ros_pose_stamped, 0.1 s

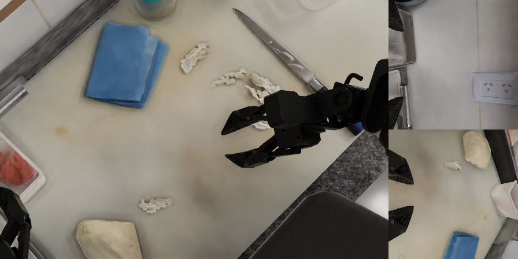R 273 -140 65, 42 59 -69, 82 -57 0, 36. L 487 232 195, 96 -13 -24, -13 -99 -1, 95. Camera 170 41 1065, 16 -15 -98, -69 -72 0
right_pose: {position: {x: 0.2735, y: -0.1405, z: 0.0654}, orientation: {x: -0.815, y: -0.425, z: -0.349, w: 0.179}}
right_gripper: {position: 0.0363}
left_pose: {position: {x: 0.4873, y: 0.2317, z: 0.1951}, orientation: {x: 0.787, y: -0.055, z: 0.614, w: 0.037}}
left_gripper: {position: 0.0946}

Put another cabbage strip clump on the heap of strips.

right_pose: {position: {x: 0.2628, y: -0.2059, z: 0.0590}, orientation: {x: -0.831, y: -0.403, z: -0.347, w: 0.165}}
right_gripper: {position: 0.0410}
